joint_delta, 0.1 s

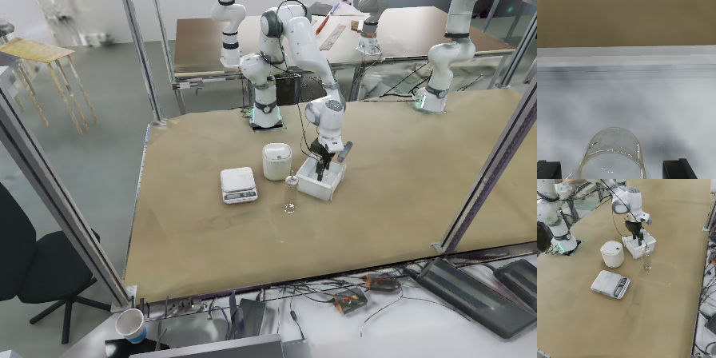R joints 17 22 2 -126 -2 147 -29, 532 175 44, 0 -1 -100, 77 -64 0, 64. Camera 1590 -277 1051, -72 13 -68, 18 98 0

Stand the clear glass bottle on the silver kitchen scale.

R499498501500500496500500
